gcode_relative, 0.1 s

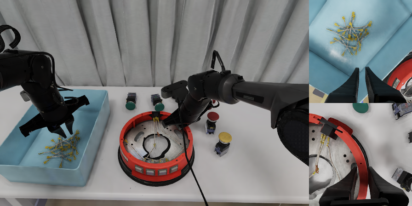R 453 -103 64, 32 12 -94, 45 -89 3, 19. L 371 219 127, 12 -2 -99, 61 -79 8, 10. Camera -2 -16 552, 75 0 -66, -1 -100 -1

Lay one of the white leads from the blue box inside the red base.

T1 G91 G1 X-0.1 Y0.0 Z0.6 A-0.1 B0.0 C0.1 S12.7
T2 G91 G1 X0.0 Y0.0 Z0.0 A0.0 B0.0 C0.0 S9.8
